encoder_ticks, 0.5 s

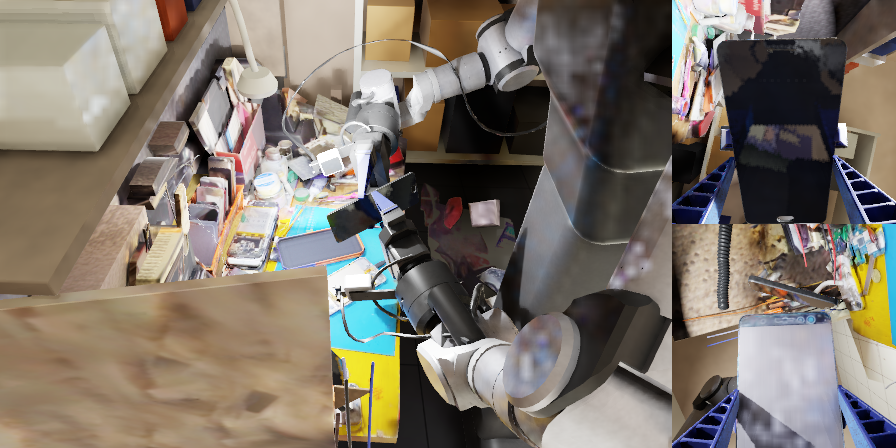R joints -11 -30 16 -81 -117 70 -91, 300 -38 195, 18 97 -15, -24 -11 -96, 76. L joints -38 49 -93 -92 53 -47 -1, 277 -28 199, 42 -91 0, 23 11 97, 76. Camera 321 572 742, 3 -72 -69, -100 -4 0
1926,1701,2228,1124,716,2840,1013,76,1614,2602,985,1004,2653,1518,2037,76

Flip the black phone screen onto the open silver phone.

1926,1701,2226,1121,714,2840,1016,63,1613,2606,985,1000,2654,1522,2033,93
